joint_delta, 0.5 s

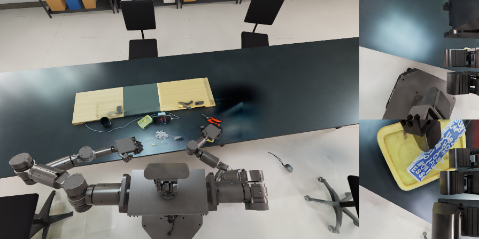R joints -82 108 -145 71 91 104 75, 477 -320 18, 7 -12 -99, -24 96 -13, 13, tips -59 -75 129, -63 -102 126, -32 -98 102, -5 -90 64. L joints -151 -20 -2 126 35 8 81, 281 248 130, -29 4 -96, 74 -62 -25, 10, tips -58 97 113, -55 109 109, -31 132 119, -11 105 32. Camera -94 -28 1317, 47 -3 -88, -2 -100 2

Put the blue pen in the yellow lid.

R500496496518500503486523t500507506i498495504m491473527r500500500 L500500500500500500500501t500501499i500500500m500500500r500500500
